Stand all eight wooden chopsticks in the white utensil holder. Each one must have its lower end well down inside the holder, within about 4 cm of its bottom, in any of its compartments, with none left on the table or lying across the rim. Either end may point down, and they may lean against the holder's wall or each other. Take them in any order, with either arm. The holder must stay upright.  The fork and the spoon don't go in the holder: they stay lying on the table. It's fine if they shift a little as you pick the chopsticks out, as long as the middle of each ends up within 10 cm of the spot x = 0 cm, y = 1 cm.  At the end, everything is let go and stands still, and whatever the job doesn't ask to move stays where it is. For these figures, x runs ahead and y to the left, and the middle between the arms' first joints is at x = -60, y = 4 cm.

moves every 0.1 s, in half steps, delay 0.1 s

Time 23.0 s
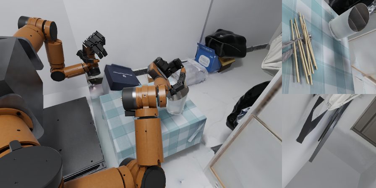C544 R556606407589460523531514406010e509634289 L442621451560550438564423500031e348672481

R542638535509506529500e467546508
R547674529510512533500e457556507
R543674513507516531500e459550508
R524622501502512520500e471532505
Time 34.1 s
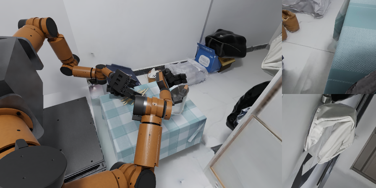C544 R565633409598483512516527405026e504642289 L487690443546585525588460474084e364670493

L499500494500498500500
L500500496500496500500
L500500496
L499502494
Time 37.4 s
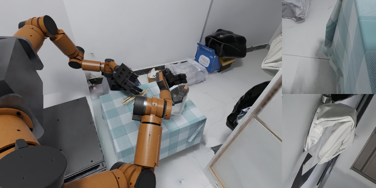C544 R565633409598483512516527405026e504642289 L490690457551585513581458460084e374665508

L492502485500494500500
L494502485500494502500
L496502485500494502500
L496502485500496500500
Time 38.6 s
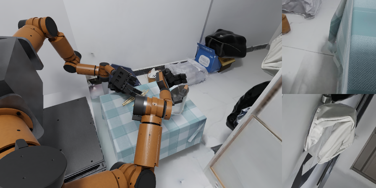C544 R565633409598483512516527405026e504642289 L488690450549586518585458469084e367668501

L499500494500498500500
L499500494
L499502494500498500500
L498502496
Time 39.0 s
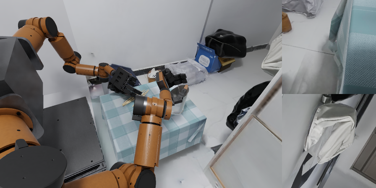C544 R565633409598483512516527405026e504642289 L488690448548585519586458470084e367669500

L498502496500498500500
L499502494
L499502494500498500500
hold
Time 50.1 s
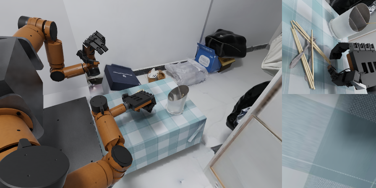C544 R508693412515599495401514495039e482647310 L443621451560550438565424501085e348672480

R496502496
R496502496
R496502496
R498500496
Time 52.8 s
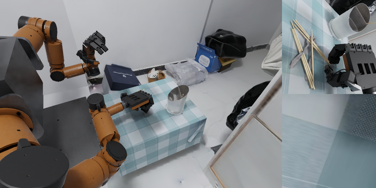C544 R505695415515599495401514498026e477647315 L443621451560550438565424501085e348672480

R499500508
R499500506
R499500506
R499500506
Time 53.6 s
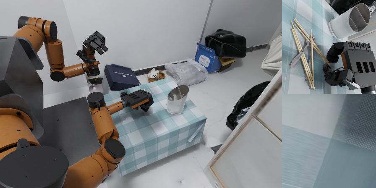C544 R505695417515599494401515498026e475646317 L443621451560550438565424501085e348672480

R502500504
R502500504
R500500504
R499500506
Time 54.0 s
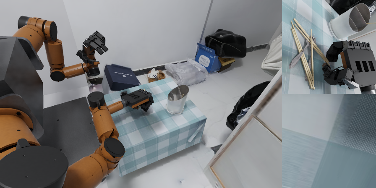C544 R505695418515599494401515498026e475646317 L443621451560550438565424501085e348672480

hold
R500500502
R500502504
hold
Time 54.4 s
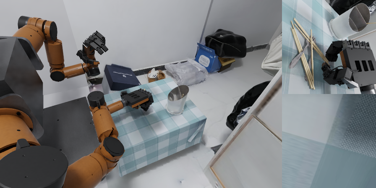C544 R505695419515599494401514498026e474645318 L443621451560550438565424501085e348672480

hold
hold
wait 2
R500500498
R500500496
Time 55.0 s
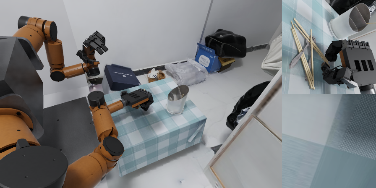C544 R505695419514599495401514498026e474645318 L443621451560550438565424501085e348672480

R501500494
R499500494
R499500494
R500500496
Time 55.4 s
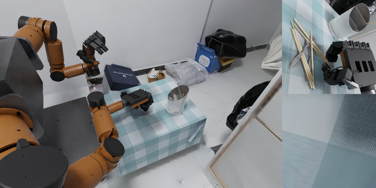C544 R505695418514599495401514498025e474646317 L443621451560550438565424501085e348672480

R500500496
R499500494
R499500494
R500500496
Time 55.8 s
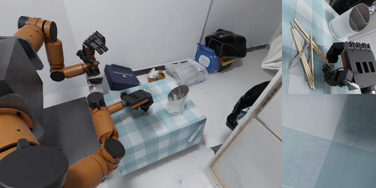C544 R505695417514599495401514498025e475646317 L443621451560550438565424501085e348672480

R500500496
hold
hold
hold
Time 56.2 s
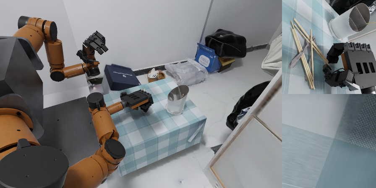C544 R505695416514599495401514498025e475646316 L443621451560550438565424501085e348672480

hold
R500500496500500500491
R500500496500500500491
R500502498
hold
R500502504
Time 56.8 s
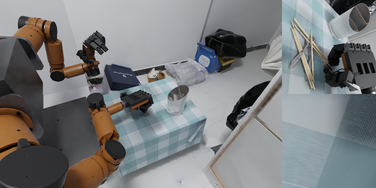C544 R505695416514599495401514498017e475646316 L443621451560550438565424501085e348672480

R499500506
R499500508
R501500508
R501500506
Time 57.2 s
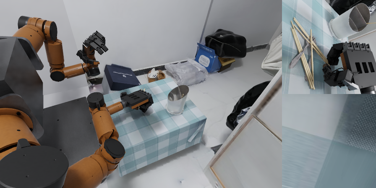C544 R505695417515599494401515498017e475646317 L443621451560550438565424501085e348672480

hold
R500500504
R500500504
R500498504
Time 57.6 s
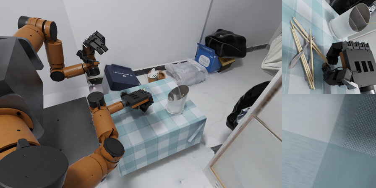C544 R505695418515599494401515498017e474646318 L443621451560550438565424501085e348672480

R502500504
R501500506
R499500506
R500500504
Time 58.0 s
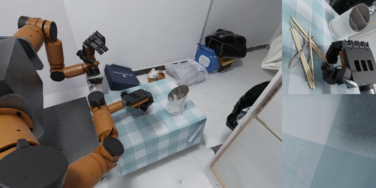C544 R505695419515599494401515498017e474645318 L443621451560550438565424501085e348672480

R500500504
R501500506
R501500506
R500498504
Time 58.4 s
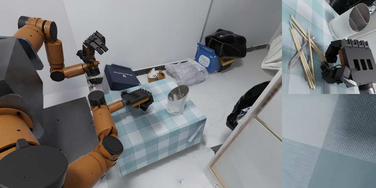C544 R506695420515599494401515498017e473645319 L443621451560550438565424501085e348672480

hold
hold
hold
hold
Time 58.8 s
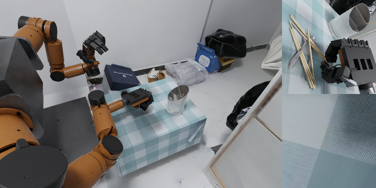C544 R505695421515599495401514498017e473644319 L443621451560550438565424501085e348672480

R500502500500500500494
R500502500500500500494
hold
hold
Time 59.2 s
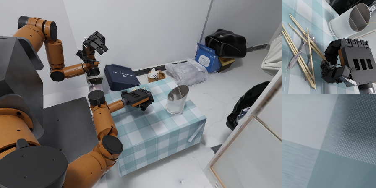C544 R505695421514599495401514498010e473645319 L443621451560550438565424501085e348672480

R499500494
R499500490
R501500490
R499500492
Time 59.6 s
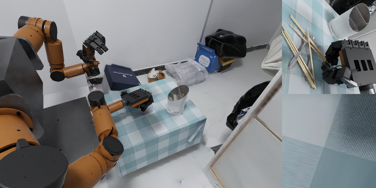C544 R505695419514599495401514498010e474645318 L443621451560550438565424501085e348672480

R499500492
R499500492
R499500492
R501500494
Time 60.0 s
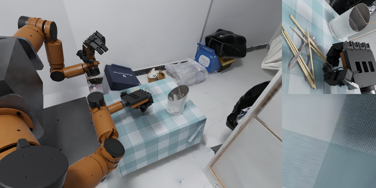C544 R505695417514599495401514498010e475646317 L443621451560550438565424501085e348672480

R501500494
R501502494
R500502496
R498500496
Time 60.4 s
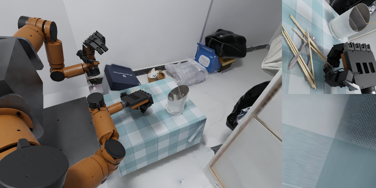C544 R505695416514599495401514498010e476646316 L443621451560550438565424501085e348672480

R498500496
R501500494e510496499
R501500494e510496499
R500498496
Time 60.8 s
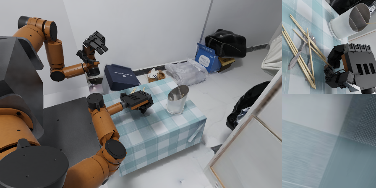C544 R505695415514599495401514498010e476646315 L443621451560550438565424501085e348672480

R498500496
R500500496
R500500496
hold
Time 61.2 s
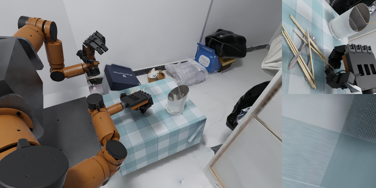C544 R504695414514599495401514498010e477646315 L443621451560550438565424501085e348672480

hold
hold
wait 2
R500500498500500500509
R500500498500500500509
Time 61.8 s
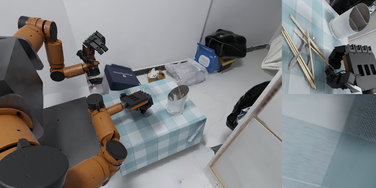C544 R504695414514599495401514498018e477646315 L443621451560550438565424501085e348672480

hold
hold
hold
hold
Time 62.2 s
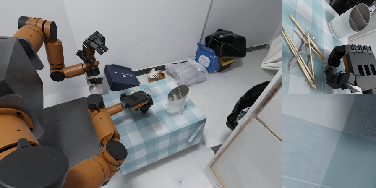C544 R505695414514599495401514498019e477646315 L443621451560550438565424501085e348672480

hold
R500500502
R500502504
R499500506
R499500506
R499500506
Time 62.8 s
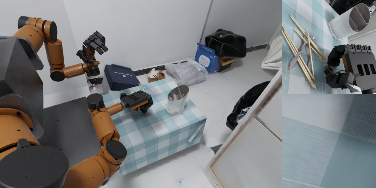C544 R505695415515599494401515498019e477646316 L443621451560550438565424501085e348672480

R499500506
R500500504
R502500504
R501500506
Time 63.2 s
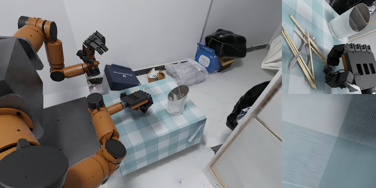C544 R505695416515599494401515498019e476646316 L443621451560550438565424501085e348672480

R499500506
R500500504
R500500504
hold
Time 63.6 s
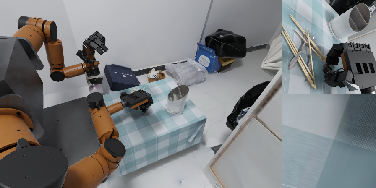C544 R505695417515599494401515498019e476645317 L443621451560550438565424501085e348672480

hold
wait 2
R500502500500500500492
R500504500500500500492
hold
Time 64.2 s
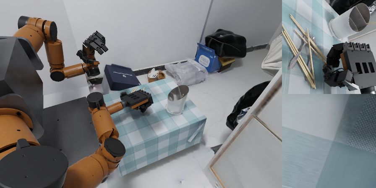C544 R505695417514599495401514498010e475645317 L443621451560550438565424501085e348672480

hold
R501500490
R500500480
R501500474
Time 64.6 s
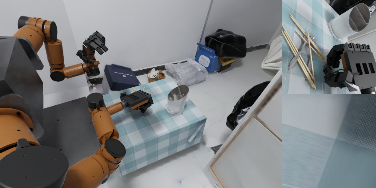C544 R504695415514599495401514498011e477646315 L443621451560550438565424501085e348672480

R501500472
R503500472
R503500472
R501500472
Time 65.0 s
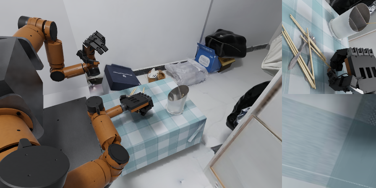C544 R505695408514599495401514498010e480648310 L443621451560550438565424501085e348672480

R501502472
R503502476
R503500476
R501500472
